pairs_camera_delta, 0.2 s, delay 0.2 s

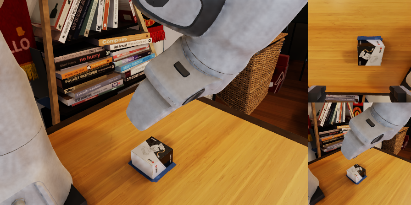R 25 9 431, -34 51 79, -71 41 -58, 77. Camera 374, -3 -84 -54

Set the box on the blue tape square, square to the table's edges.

position x=-1 y=+2 z=-3 rotation rx=-1.1 ry=-1.3 rz=+0.4 grip=+1
